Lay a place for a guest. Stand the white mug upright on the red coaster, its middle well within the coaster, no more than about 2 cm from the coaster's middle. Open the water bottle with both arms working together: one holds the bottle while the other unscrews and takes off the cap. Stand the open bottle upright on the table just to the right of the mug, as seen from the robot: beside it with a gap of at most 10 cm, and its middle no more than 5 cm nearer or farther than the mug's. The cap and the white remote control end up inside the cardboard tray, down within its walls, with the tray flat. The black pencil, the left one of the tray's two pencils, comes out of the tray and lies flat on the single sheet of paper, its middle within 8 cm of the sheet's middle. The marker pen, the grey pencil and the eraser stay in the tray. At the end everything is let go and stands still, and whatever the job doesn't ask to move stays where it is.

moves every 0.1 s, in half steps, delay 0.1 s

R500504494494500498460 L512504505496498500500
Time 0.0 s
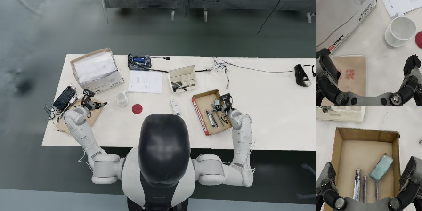C571 R613779357469557576593501538121e622745231 L394774356532560573592500460121e413762246

R502508490488500495460 L524508509494496502500
R503516480475500489460 L555516519488492505500e496498494
R503524470465500486460 L575522528482490505500e494498500
R502526464457498480460 L598532531474490509500
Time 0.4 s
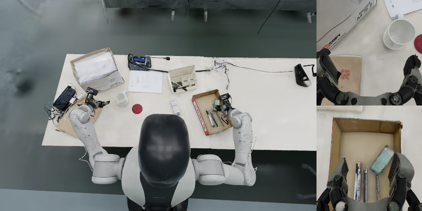C571 R614783352473571565593502536063e625741234 L402778359525567570594499467121e415762248

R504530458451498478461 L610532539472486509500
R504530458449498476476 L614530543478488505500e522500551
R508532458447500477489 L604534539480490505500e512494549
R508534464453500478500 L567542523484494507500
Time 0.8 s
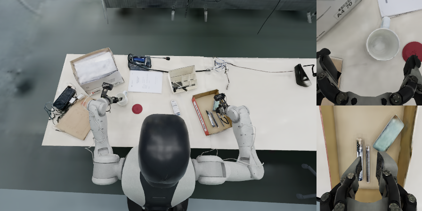C571 R615791342487594532593501536024e630733243 L421786366513580558598499479121e419763255

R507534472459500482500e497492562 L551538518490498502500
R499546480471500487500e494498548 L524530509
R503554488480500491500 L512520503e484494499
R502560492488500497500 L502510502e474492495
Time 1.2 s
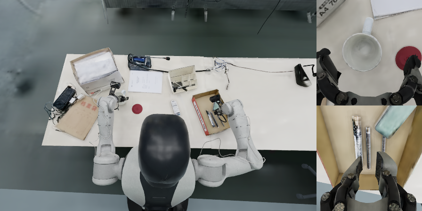C571 R616800337497599510593499536024e629732253 L428791368513582555598499480121e420762259

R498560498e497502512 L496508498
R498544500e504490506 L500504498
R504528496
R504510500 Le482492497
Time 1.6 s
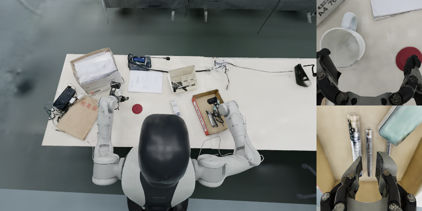C571 R616809336496600508593500536024e628734255 L428792368512583555598499480121e417761258

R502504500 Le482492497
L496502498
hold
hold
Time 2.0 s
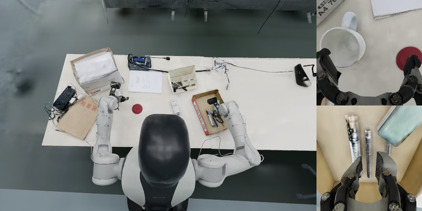C571 R616810336497600508593500536024e628734255 L427792368512583555598499479121e416761258

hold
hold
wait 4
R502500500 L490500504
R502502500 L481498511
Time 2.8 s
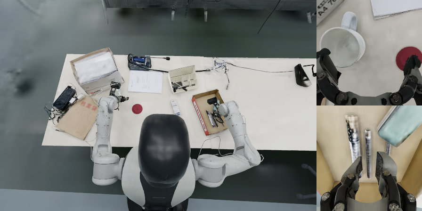C571 R616810336497600508593500536024e628734255 L427792368512583555598499479121e415760258

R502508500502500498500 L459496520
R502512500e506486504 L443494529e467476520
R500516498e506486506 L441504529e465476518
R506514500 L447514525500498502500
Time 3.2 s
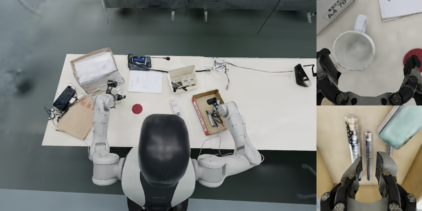C571 R616812337497600509593499537024e629733255 L418793373512583555598499480121e411758261

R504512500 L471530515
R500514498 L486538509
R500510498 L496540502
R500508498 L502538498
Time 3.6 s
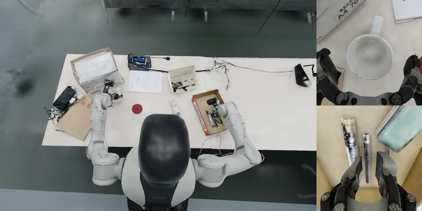C571 R616814337498600509593499536024e629733256 L414799375511583555598500480121e410756262

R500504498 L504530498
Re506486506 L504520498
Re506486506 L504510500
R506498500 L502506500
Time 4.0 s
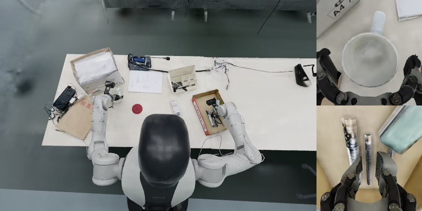C571 R616815336497600509593499536024e629732256 L414803375511583555598500480121e410757261

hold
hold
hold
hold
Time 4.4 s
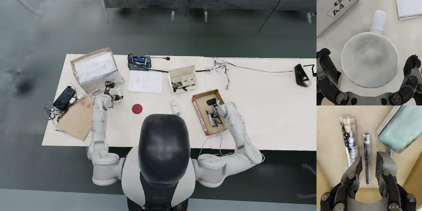C571 R616815336497600509593499536024e629731256 L414803375511583555598499480121e410757261

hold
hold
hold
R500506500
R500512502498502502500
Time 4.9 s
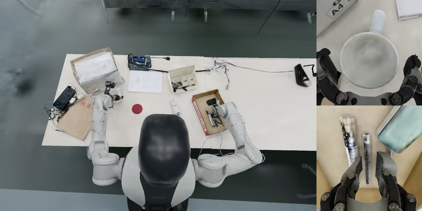C571 R617815336498600509593499536024e629731257 L414803375512583555598499480121e410757261

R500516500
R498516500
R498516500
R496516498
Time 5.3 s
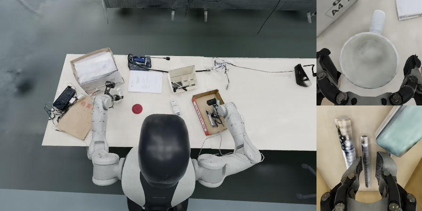C571 R617818337497600509594500535024e628733257 L414803375512583555598499480121e410757261

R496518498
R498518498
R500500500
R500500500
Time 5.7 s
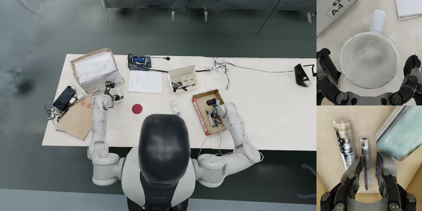C571 R617819337497600509594500535024e628733258 L414803375512583555598499480121e410757261

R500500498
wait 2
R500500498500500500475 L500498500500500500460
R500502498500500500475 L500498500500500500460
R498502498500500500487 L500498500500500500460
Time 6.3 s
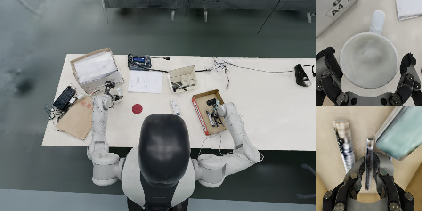C571 R617819337497600509594500535011e628733258 L414803375512583555598500480095e410757261

R498502500500500500489 L502500500500500500460
R498502500500500500489 L502500500500500500460
R498502500500500500489 L502500500500500500460
R498492500 L502492500
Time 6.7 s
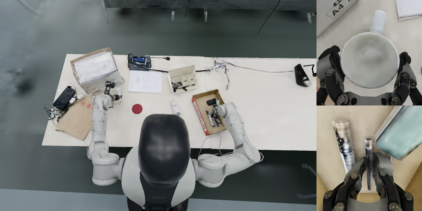C571 R617819337497600509594500535011e628733257 L414803375512583555598500480096e410757261

R498480500 L502486500
R500450500e516466497 L500476502
R504426502e520456495 L498468504
R508414506 L494466506
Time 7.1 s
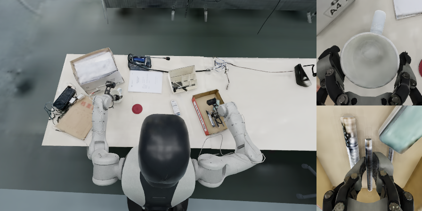C571 R616811336496600508594501535011e630729257 L415801374512584553598499480096e410757262

R504416506 L492470506
R502436506 L494482504
R502456506 L494488504
R502478502 L494492504e486492499
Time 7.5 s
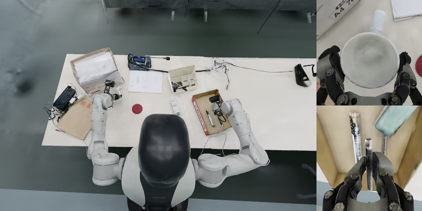C571 R617800336497600508594500535011e632724256 L415798374512583554598499480096e410757262

R502488504 L494492504e486492499
R502496502 L494492502
R502496502 L498494502
R502496502
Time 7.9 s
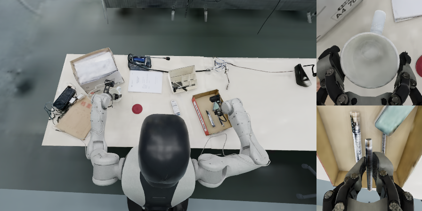C571 R617798337497600508594500535011e632723256 L414797374512583555598499480096e408756262

R502496502
R502496502
hold
hold
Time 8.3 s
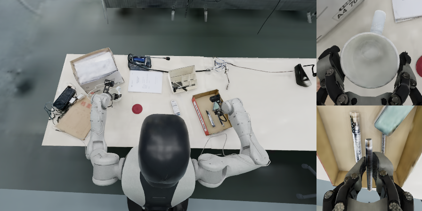C571 R617798337497600509594500535011e632723256 L414797374512583555598499480096e408756261

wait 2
R494492502 L510500496
R486486505 L521502489
R471470511 L547504474
R459458514 L566508463
R445438521e495490526 L588506454
